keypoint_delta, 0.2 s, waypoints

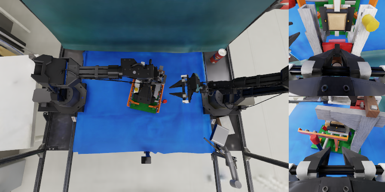R 169 673 174, -91 42 1, 1 -1 100, 28. L 38 601 221, 5 97 25, -98 0 21, 14. Camera 801, 2 98 21, 100 -2 0

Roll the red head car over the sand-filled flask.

R500500500499500496499500505 L496500476511500495485500501
